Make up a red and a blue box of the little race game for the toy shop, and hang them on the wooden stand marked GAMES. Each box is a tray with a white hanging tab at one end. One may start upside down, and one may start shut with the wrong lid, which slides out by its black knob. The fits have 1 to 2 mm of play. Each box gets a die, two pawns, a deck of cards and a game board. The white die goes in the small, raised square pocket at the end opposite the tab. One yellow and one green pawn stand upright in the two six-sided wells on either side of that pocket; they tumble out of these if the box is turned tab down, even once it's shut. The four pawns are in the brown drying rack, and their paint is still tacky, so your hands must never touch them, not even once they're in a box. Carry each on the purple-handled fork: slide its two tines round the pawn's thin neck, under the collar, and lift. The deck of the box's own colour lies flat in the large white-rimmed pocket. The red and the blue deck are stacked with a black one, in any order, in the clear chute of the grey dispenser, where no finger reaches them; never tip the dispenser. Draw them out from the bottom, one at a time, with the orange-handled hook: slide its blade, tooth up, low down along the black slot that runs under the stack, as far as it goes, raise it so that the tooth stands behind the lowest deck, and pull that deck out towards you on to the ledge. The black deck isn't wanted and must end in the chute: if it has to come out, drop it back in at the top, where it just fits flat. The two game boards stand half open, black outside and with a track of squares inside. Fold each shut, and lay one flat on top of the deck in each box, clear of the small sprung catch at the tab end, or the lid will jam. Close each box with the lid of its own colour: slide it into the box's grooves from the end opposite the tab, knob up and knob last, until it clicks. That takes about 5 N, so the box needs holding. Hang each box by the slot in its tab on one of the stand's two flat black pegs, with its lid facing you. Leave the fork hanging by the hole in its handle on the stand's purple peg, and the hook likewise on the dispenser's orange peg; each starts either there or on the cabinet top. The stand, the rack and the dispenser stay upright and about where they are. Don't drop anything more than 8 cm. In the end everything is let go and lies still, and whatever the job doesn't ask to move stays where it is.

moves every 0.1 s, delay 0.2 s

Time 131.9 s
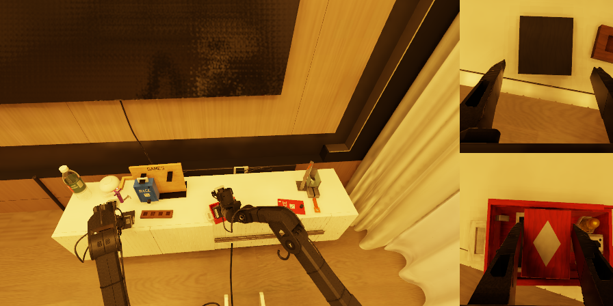C545 R493729384479570568593492537042 L383734368487577563598500521075

hold
R500508500501501500490 L498510508
R501516501 L497520516
R500521500 L497524516
R500526498 L499521513
R500521498 L499515511
R502515500 L499513510
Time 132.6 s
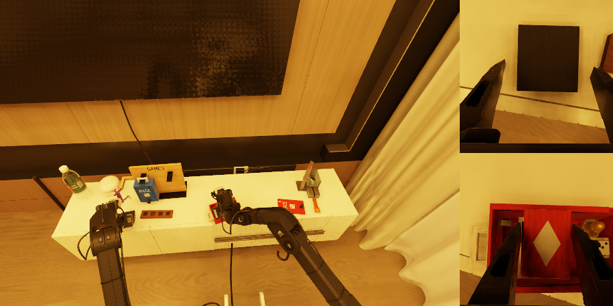C545 R492731385479568570593493535042 L381739372487577563598500520075

R503512501 L500509506
R502510501 L500506502
R501505499 L500502500499499500471
R500500497500500500490 L500501500500499500471
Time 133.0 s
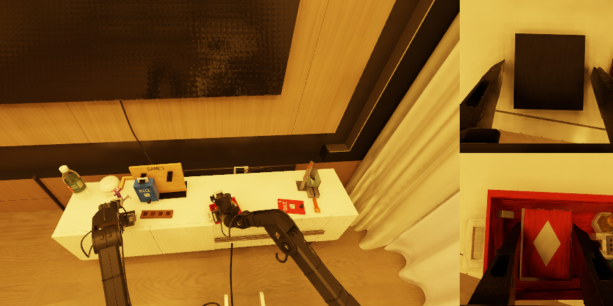C545 R491736384479569569593493536042 L381743375487577563598500520075

R498500496499499501490 L501501500500499500482
R498502496 L501502500500499500485
R501504499497500502490 L501493500500500500485
R504507501496500502490 L499484499500500500485
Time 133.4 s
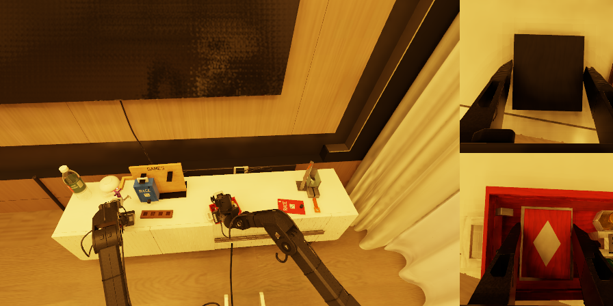C545 R491737383479569569593493535042 L380743376487577563598500521061

R504507502496500501490 L499480500
R504505503496500501490 L498481501
R504504503496500502490 L498489501
R504505503496500502490 L498496500
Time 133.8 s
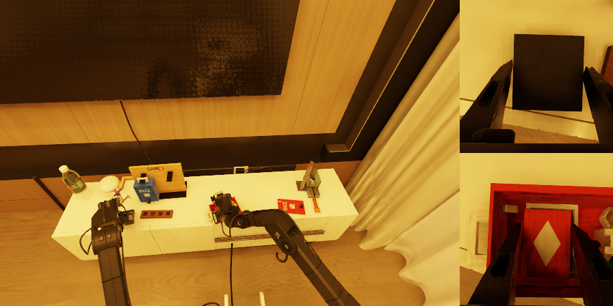C545 R491738383476572566593498536042 L381739375487577562598500521061

R503504502
R503504502
R503504501
R503503501
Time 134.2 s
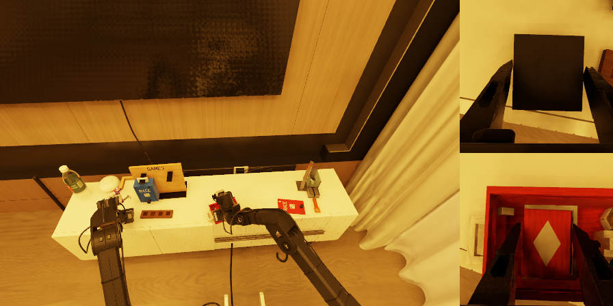C545 R491738383474573563593501537042 L381737375487577563598500521061

R503503501
R503503500
R503503500
R503502501
R502501502
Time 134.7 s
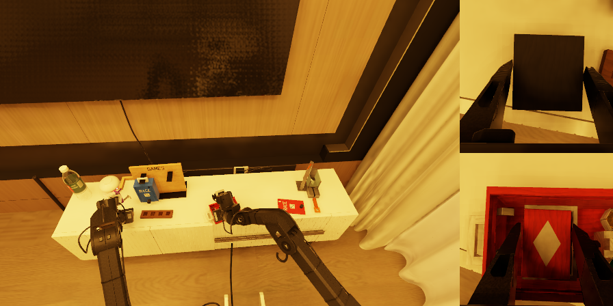C545 R491738383474573563593502537042 L381737375487577563598500521061

R502501501
R502503499
R501502500
hold
R498499499
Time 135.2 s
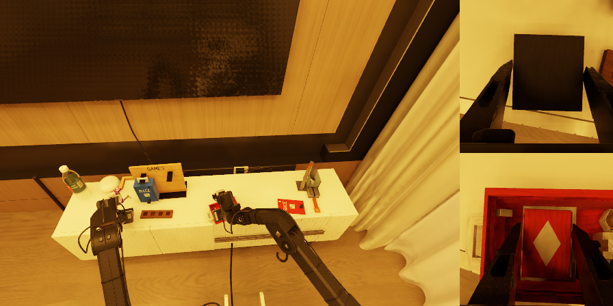C545 R491738384474573563593502537042 L381737375487577563598500521061

R498499498
R498499499
R498498500
R498498500
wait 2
R500499500500500500514 L517499499
R499499500500500500510 L534498499499499500490
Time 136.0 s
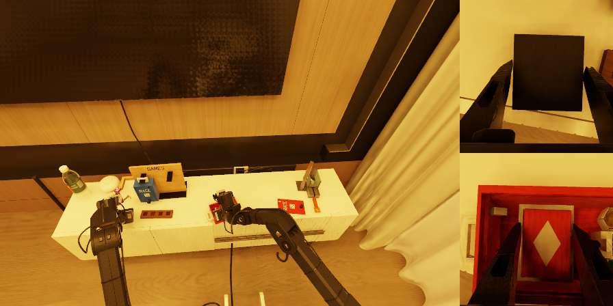C545 R492739384475574563593501536042 L381737375487577563598500521061

R499483500501500500506 L556495499498499499490
R499467500 L565494498497499499490
R510462500501502500500 L569492498497499499490
R521457503502505502500 L568491499
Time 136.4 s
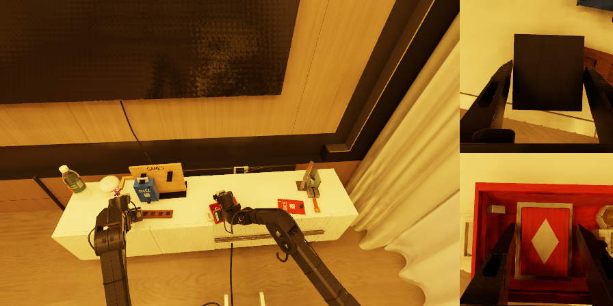C545 R493739383476575562593500536051 L393735376484577561597501524061

R546471501501507502500 L568488501499500499490
R562485497500508501500 L567486503499499500490
R577495498500511500492 L568486503500499500490
R579496499501512500492 L568484505501499500490
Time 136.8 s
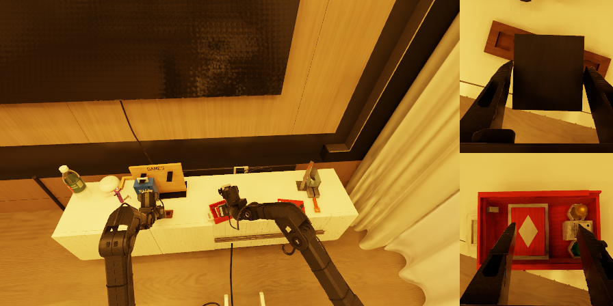C545 R501727382478574564595501531051 L418732376482580558596502528061

R578498498501511500495 L568485503501500501490
R578501496501511500500 L568486504502500501490
R578503496501511500500 L569491503503499501490
R577504496501511499500 L569492504503499501490
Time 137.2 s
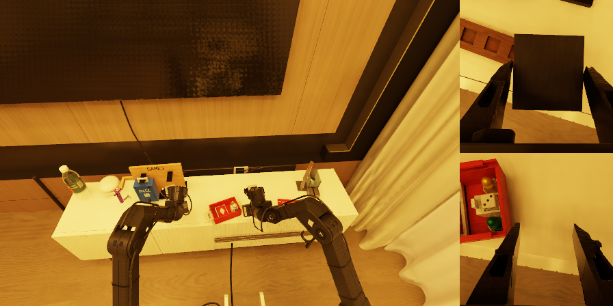C545 R529729382486574566598502518043 L442725378478578558595503531061

R578505496502511499500 L570497504504500500490
R577506496502511499500 L570500504506500500490
R576506495502511498500 L565506503506499500490
R573505496502510498500 L562510501506500500490
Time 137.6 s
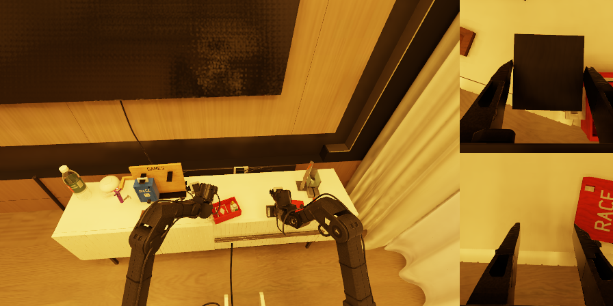C545 R557731382495573568600502506043 L467722381475574562594503535061

R562502496502509498500 L549511501505500500490
R554501496502508498500 L539510500504500499490
R538500497501505499500 L524509499
R529499497501504499500 L515509498
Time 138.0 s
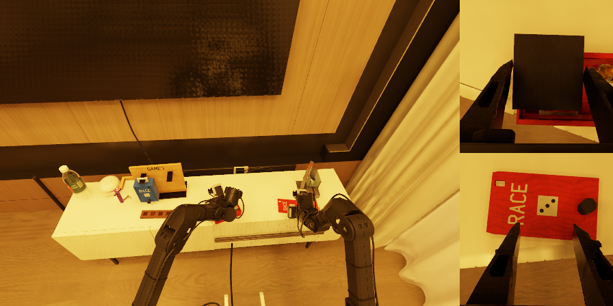C545 R581733381504571570600501494043 L488725383474569567594501535061

R516499499 L507506498
R507499499 L504503498
L502501498
L502500498
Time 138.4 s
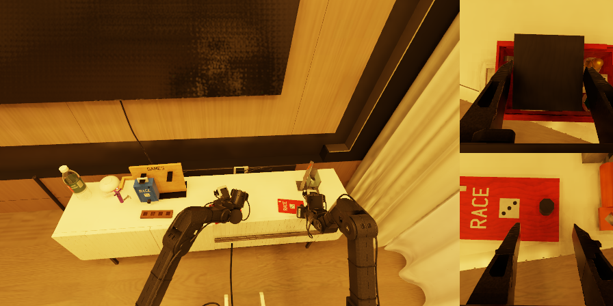C545 R591733381508570571599500489043 L492728383474569568594501535061

L502500499
L502500499
L502501498
hold
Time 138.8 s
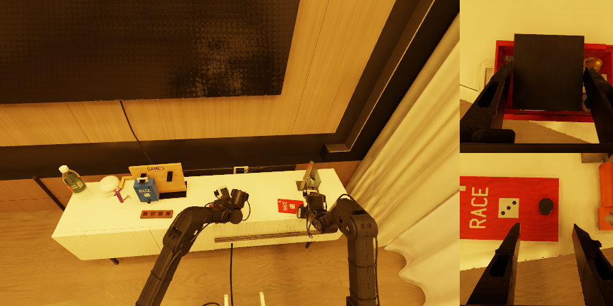C545 R591734381508570571599500489043 L493728383474569568593500536061

hold
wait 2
R501510509 L498506499501500501490
R502520517499501500500 L496512497
R503523519 L497514495
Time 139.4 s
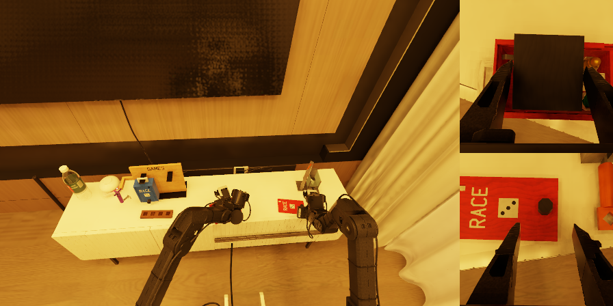C545 R591733381508570571599500489043 L493728383474568569593500536061

R502523514 L500512495498501500490
R502518511 L500508498495500499490
R502515511 L499507500492500498490
R502510507 L499508502491500498490
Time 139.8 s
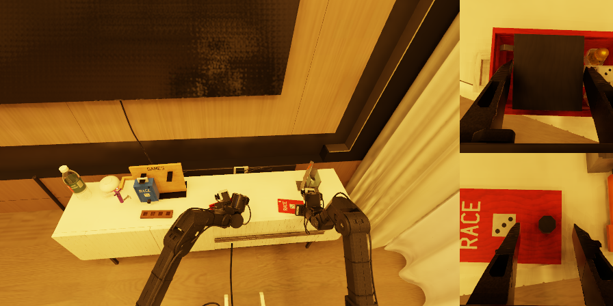C545 R591739387508570571599500489043 L493732381474569568593500536061

R501506503 L499510502492500498490
R500503500499500500460 L499511502494500498490
R500501501500500500460 L498511503497500499490
R500501501500500500472 L498507502
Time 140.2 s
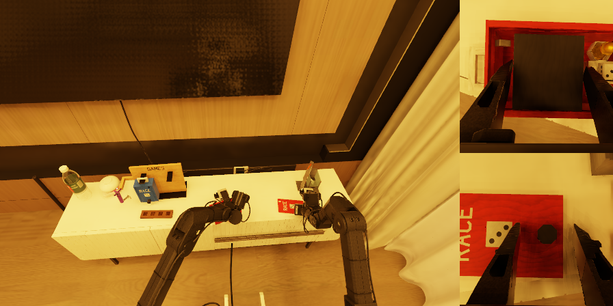C545 R592742389508570571599500489036 L493735381476576560593501536061

R500501501500500500486 L498504501
R500491501500500500486 L498502501
R500480501500500500486 L498502501
R500477500 L499502501
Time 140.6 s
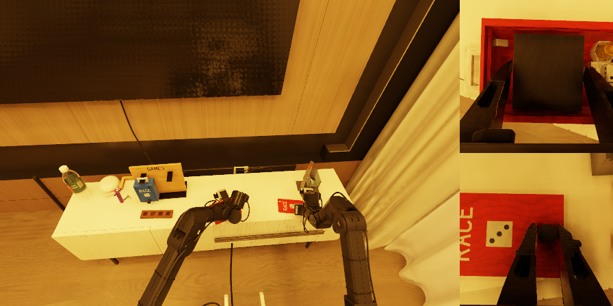C545 R592742389508570570599500489016 L493737381477577559593500536061

R500474504 L499502501
R500482504 L498502500
R500491502 L499502500
R500497501
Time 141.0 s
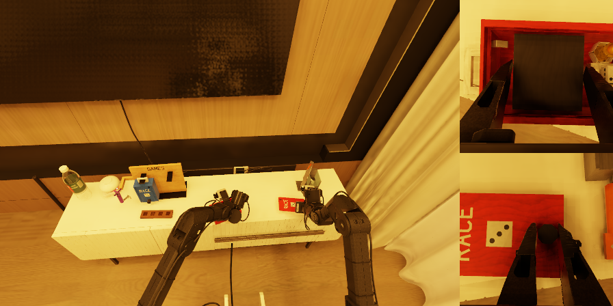C545 R592736389508571569599499489016 L493737381477577559593500536061

hold
L499502499
L499502499
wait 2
R484497504500496500490 L500500500500500500514
R467496507499492500490 L499501500500500500509
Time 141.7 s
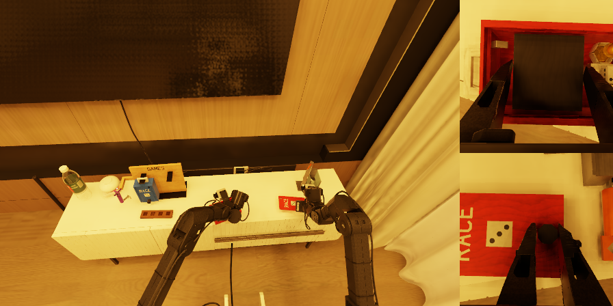C545 R592735389508571570599499489016 L493737382477577559593500536061

R447493512499486500490 L501495500500500500506
R434491515499483500490 L505488499
R430491517500482501490 L505477500
R429491516500482501490 L506469501
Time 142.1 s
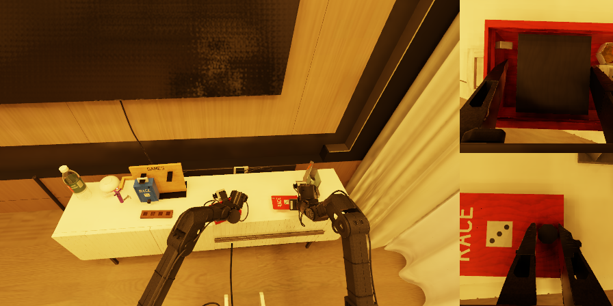C545 R580733392501572570600498501016 L492738381476578558593502536070

R431495513499482501490 L498465495499492486500
R432495513499482502490 L490466488496483473500
R445497511500486501490 L483473485493476467500
R456499508500489501490 L481483486491473465500
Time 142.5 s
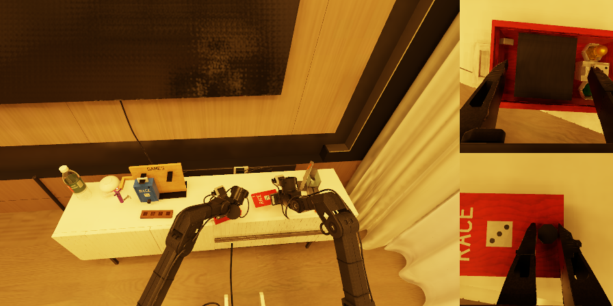C545 R555728398484572568597498524016 L493729379483582555590490543070

R472508503500494500490 L482495487488472466531
R483514502 L483502488486471468531
R492513499 L485505493484470469519
R496508499 L487507496482470470500
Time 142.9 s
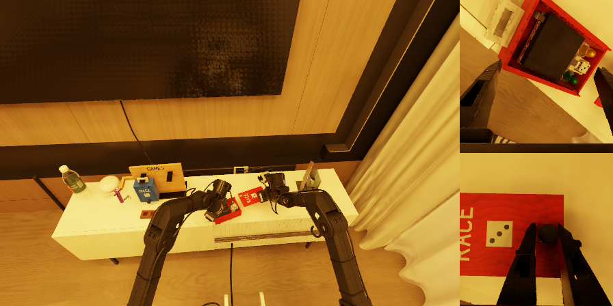C545 R541727401475571566593499536016 L487725374509591541552460576090

R497503499 L490507502481470471500
R497500500 L493507506480471472500
R497500500 L496505510481475477500
R497500500 L498505512483479481500
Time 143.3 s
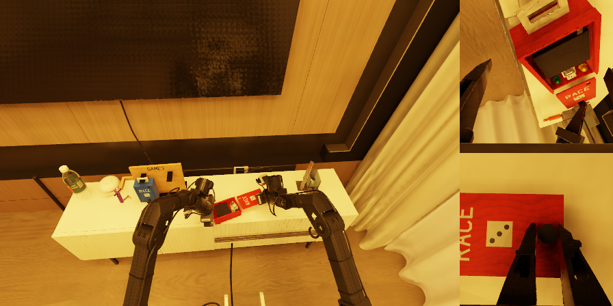C545 R540731400476572565593499536016 L484728372536590527497473596100

R498501499 L501501512488485486500
L501499510491489490500
L502497506495495495500
L501497503
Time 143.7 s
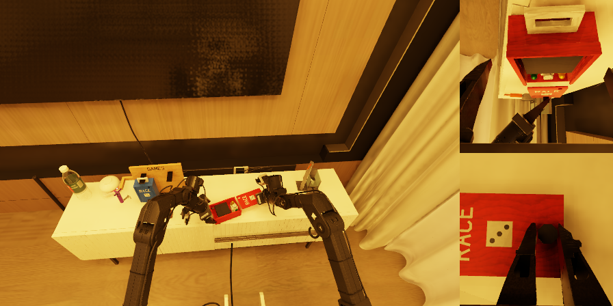C545 R540731400475571565593499536016 L483731376552583520467499594100

L502497501
L502497500
L502497500
L502497500
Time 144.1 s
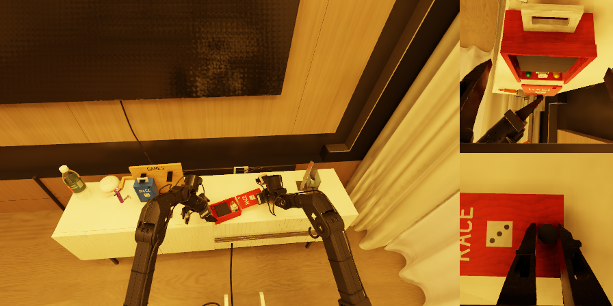C545 R540731400475571566593499536016 L483731377554582519464502593100

L501498500
hold
L508508503501499500500
L516518506
L518522504
L515522502
L510516503
L509512504
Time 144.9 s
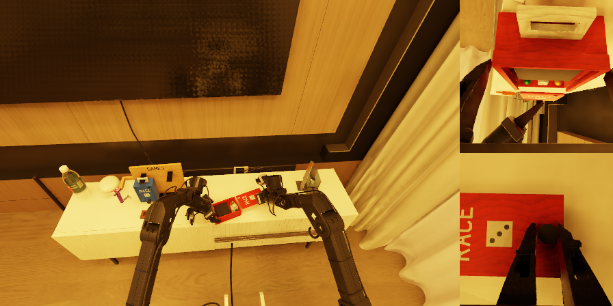C545 R540731400475571566593499536016 L488736378554582519464502593100

L505508502
L503504501
L501501501501500501468
L501500501501500501468
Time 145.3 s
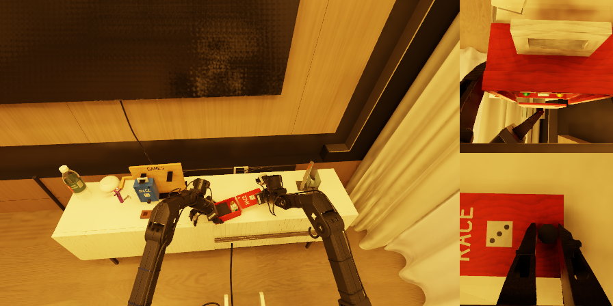C545 R540731400475571566593499536016 L490740379554582519464502593100

L501501499500500500480
L501501500500500500485
L501500500501500500485
L501500500501500500485
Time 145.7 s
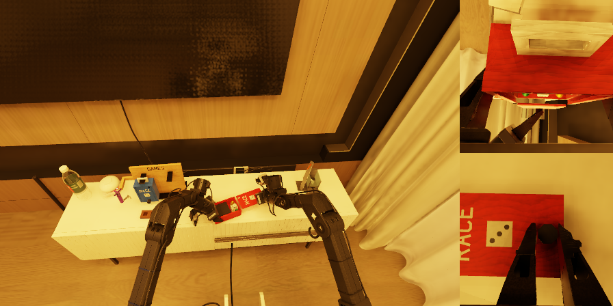C545 R540731400475571566593499536016 L490740380554582520463501593084

hold
hold
hold
hold
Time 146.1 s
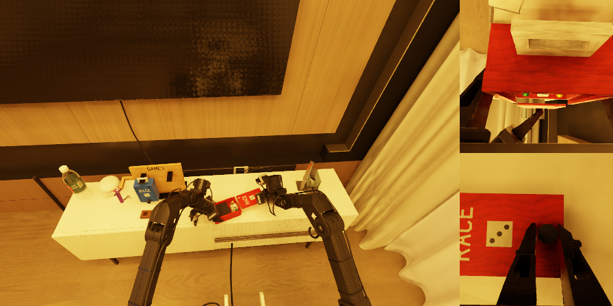C545 R540731400475571566593499536016 L490740380553582520463501593084

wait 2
R497500498500500499490
R495501497499500498490
R494504496
R495507496
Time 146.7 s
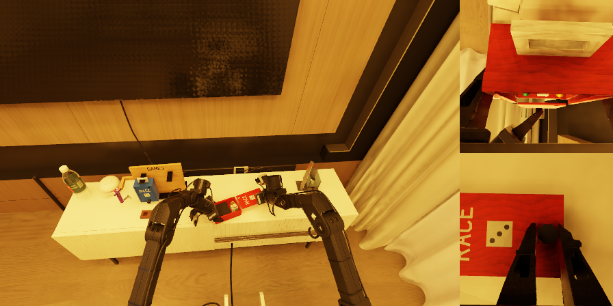C545 R539730400476571566593498536016 L490740380554582521463500593084

R496505499
R495503500
R493503498
R492502497
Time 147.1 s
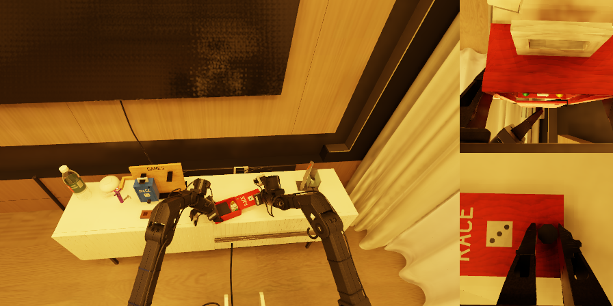C545 R538731399477572566593497536016 L490740380554582521463500593084

R489501496
R487502495
R486502494
R486501494
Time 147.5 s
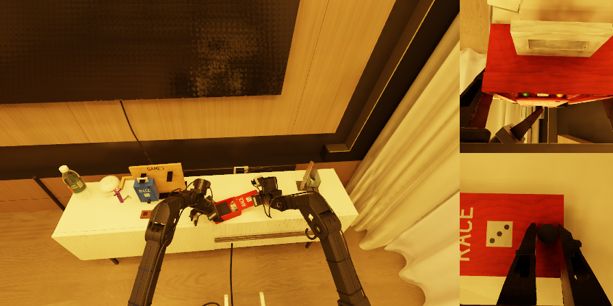C545 R535731398477572566593497536016 L490740380553582521463500593084

R489502495
R491503496
R495502498
R497502498
